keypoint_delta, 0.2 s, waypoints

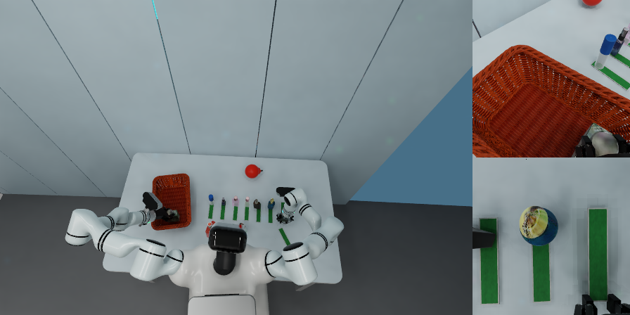R 266 1439 482, 1 100 1, 100 -1 -8, 22. L -326 1350 496, 40 83 40, 71 0 -71, 33. Camera 1470, 1 85 52, 100 -1 0

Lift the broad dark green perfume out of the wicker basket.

R500517498504500496495500498 L500500500477500523523500477
